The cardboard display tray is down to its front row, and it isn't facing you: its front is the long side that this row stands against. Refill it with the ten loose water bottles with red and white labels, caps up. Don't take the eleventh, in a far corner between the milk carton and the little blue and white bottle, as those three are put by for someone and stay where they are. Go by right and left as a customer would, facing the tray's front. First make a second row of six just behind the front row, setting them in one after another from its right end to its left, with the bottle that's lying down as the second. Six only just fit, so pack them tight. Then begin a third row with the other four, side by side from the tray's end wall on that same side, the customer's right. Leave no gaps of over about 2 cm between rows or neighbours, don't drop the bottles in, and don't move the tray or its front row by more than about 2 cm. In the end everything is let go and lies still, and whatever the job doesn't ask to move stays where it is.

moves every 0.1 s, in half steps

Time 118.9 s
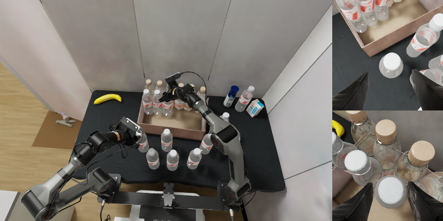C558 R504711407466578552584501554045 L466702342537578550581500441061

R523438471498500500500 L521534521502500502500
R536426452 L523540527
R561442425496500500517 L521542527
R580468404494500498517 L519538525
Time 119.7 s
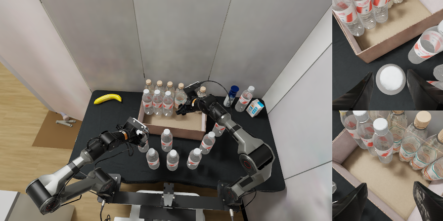C558 R527700378469582548585501553061 L471711347538577551580500440040

R599492386504504504500 L500506502500502502460
R597496386504504506500 L500506502498500502468
R595500390504504506500 L500506502498500502468
R591502392504506504500 L500506502498500502468
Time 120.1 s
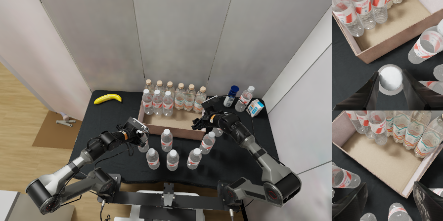C558 R544698358469580551587502550061 L471711347538577551580500440032

R582502400504506502500 L506480510504500498490
R576506407502506502500 L511454516510500492490
R565510421500506500500 L517414519512500491490
R553514432500506498500 L521382523510500492490
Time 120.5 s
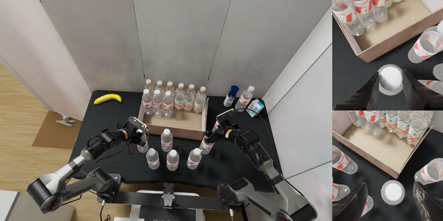C558 R557698344470578555588501547061 L471708348536579550580501440032

R536520452 L542344540512498489490
R525526469 L562324555513500487490
R515520485 L577328563511498487490
R508514494 L579338567512496489490
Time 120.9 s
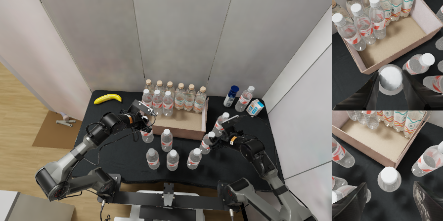C558 R561700339472579555589500545061 L480687355538578550580499441032

R502506496 L586364580512492491490
R500506496 L592384592512490491490
R498506496 L603420606514488489490
R498506496 L609448611515488487490
